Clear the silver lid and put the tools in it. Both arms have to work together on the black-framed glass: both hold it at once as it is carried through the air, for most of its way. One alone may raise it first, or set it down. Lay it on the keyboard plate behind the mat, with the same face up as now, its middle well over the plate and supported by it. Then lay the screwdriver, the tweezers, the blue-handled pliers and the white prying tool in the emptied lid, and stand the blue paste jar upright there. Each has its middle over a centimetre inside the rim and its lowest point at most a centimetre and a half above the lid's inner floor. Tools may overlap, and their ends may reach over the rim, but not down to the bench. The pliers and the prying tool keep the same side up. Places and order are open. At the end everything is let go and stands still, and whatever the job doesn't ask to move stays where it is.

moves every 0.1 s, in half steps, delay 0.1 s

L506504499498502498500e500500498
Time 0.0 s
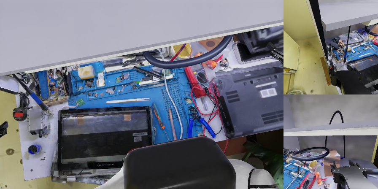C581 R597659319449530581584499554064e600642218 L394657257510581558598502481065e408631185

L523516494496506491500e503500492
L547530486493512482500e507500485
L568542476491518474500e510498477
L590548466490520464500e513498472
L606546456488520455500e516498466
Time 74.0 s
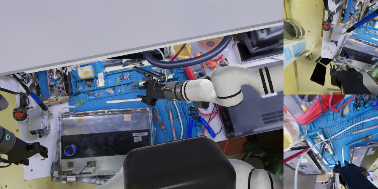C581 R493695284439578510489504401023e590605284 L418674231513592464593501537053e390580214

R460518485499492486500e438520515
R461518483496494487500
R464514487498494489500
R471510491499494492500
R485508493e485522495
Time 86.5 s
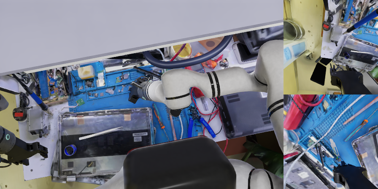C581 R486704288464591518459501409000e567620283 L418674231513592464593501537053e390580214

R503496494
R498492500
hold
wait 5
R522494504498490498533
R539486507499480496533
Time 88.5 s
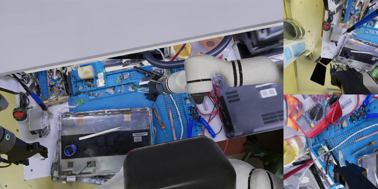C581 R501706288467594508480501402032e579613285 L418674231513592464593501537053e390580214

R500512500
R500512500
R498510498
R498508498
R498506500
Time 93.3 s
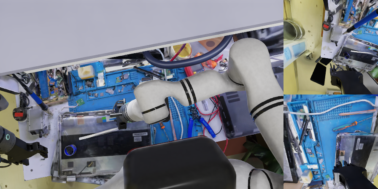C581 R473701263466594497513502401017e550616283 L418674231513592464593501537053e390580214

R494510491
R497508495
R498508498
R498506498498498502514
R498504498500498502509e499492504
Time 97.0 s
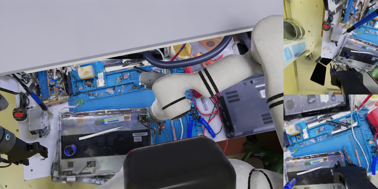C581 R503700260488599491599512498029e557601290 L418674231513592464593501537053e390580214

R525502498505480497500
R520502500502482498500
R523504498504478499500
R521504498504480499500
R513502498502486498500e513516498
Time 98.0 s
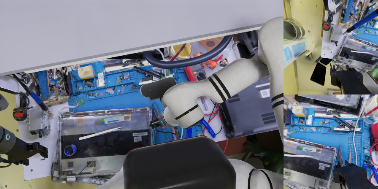C581 R513701258493600495594508534029e561603290 L418674231513592464593501537053e390580214

R502502498e509516498
R502502498
hold
hold
hold
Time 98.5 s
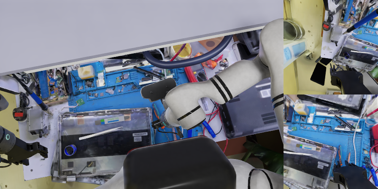C581 R514702259493600495592508537029e563605289 L418674231513592464593501537053e390580214

hold
R500514500498500502500
R500528502493502503500
R502528502496502501500
R502522500498502502500e518532489
R498516498e516532489
R500512498
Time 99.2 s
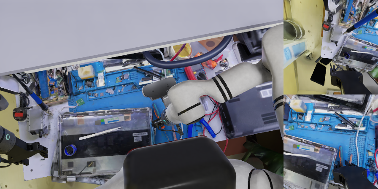C581 R514707259491599493592511537029e566609288 L418674231513592464593501537053e390580214

R498508498
R498506500
R496508497498500500471
R494508497498500500471e502524490
R497506495500500500483e504522491
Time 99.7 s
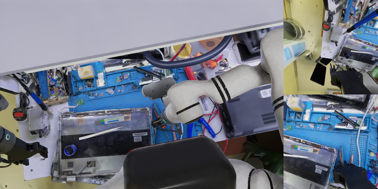C581 R514709259491599492592511537016e567612287 L418674231513592464593501537053e390580214

R497504495500502500488
R499504496500500500488
R499504496498500500488
R499486494
R501470494
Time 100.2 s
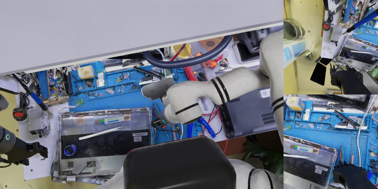C581 R514709259492599492592511537013e567614286 L418674231513592464593501537053e390580214

R505458497
R506456501
R504474501
R502492502
hold
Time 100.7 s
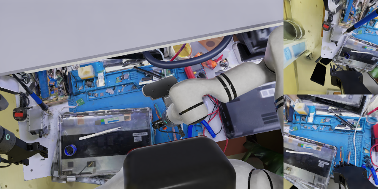C581 R514701258491599492592511537013e567610288 L418674231513592464593501537053e390580214

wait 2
R476492485500508502490
R451486471497516506490
R449488468497510506490
R456494472500508500490
R453496469500510498490
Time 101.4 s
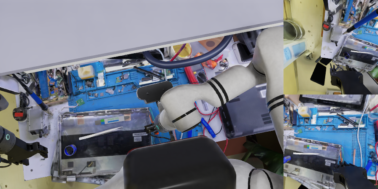C581 R506699253489599491595513527013e561611287 L418674231513592464593501537053e390580214

R453504467500508500490
R461512470502508498490
R473518479502506498490
R484520485
R493516493
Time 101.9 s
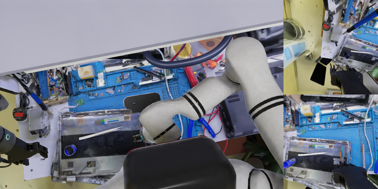C581 R497701247490599494597512520013e548615284 L418674231513592464593501537053e390580214

R495512495500502500490
R496510497
R498508498
R498506498500500500514e494492501
R498504498500500500510e493492503
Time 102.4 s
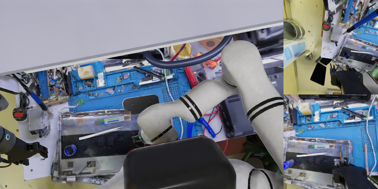C581 R497703247490599494598511519014e547616283 L418674231513592464593501537053e390580214

R498500500500500500507
hold
hold
hold
R499484504
R499468508
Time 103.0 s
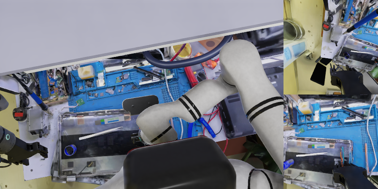C581 R496703246490599494598511519022e547614283 L418674231513592464593501537053e390580214

R496458520
R497454528
R498472522
R501492508
hold
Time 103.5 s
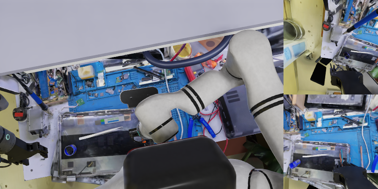C581 R496695250490599494598511519022e548609285 L418674231513592464593501537053e390580214

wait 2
R530508505499506496509
R559514509499512492509
R551512509499510494507
R548510507499512494500
R562514507499518492500
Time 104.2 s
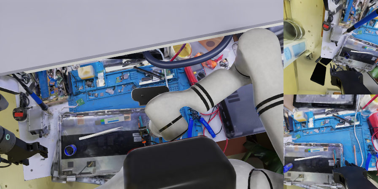C581 R504696252493600494599507512030e553610287 L418674231513592464593501537053e390580214

R562514507498516491500
R562510505498516491500
R569506501498520489500
R567504500498518489500
R563504499496514491500
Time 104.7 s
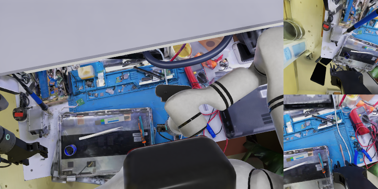C581 R521699252500600492600499496030e564611287 L418674231513592464593501537053e390580214

R560504497495510493500
R551502497497508493500
R533500498497506495500
R527504499
R525508498
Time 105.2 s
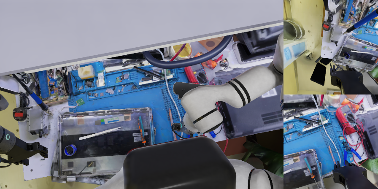C581 R533699252505599489599493489030e573611287 L418674231513592464593501537053e390580214

R523508498
R516506499498500500500
R514504499
R514504499
R514506499498500500500
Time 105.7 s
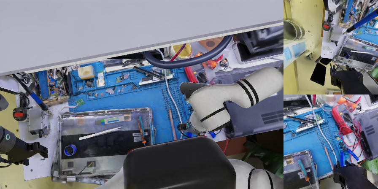C581 R537701252506599488599493488030e578611286 L418674231513592464593501537053e390580214

R514506501e520510491
R508504499e514510492
hold
hold
hold
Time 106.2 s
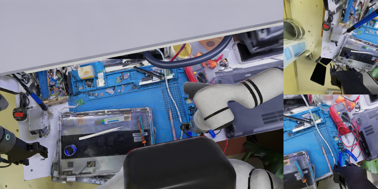C581 R540702252506599487599492488030e582612285 L418674231513592464593501537053e390580214

R501512506495500505500
R504524513492498511500
R507528516495502507500
R506526509497504506500
R501520504
R502514502
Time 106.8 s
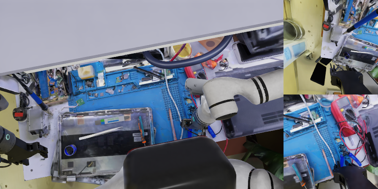C581 R540707254500599483599498490030e589612282 L418674231513592464593501537053e390580214

R500510500
R498508498e506518489
R500508500500498500470e506518489
R500506500500500500470
R500504500500500500481
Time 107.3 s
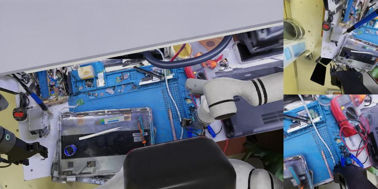C581 R540709254500599483599499490018e590615280 L418674231513592464593501537053e390580214

R500502500500500500484
R500484500500500500484
R500466500500500500484
R502454502
R504452503
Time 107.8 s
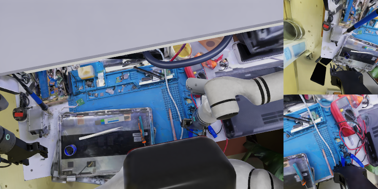C581 R540705254499599483599499490017e590613281 L418674231513592464593501537053e390580214

R503472505
R501492504
hold
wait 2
R484492497494504499490
R469484492490506498490
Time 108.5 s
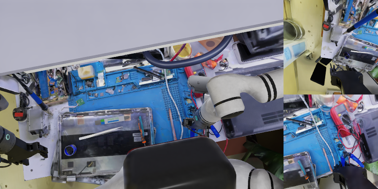C581 R540700254500598482599498489017e589610283 L418674231513592464593501537053e390580214

R459480490488506500490
R457478488486508497490
R451476489486510497490
R444476486486510499490
R438478484486510497490
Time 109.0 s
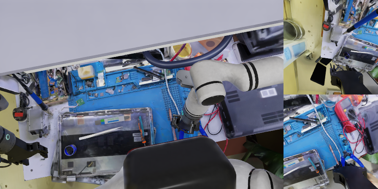C581 R529694252499596471598495481017e580609286 L418674231513592464593501537053e390580214

R434478484488512498490
R430482481490514498490
R432486481492514499490
R450490487496508499490
R450496487498510500490
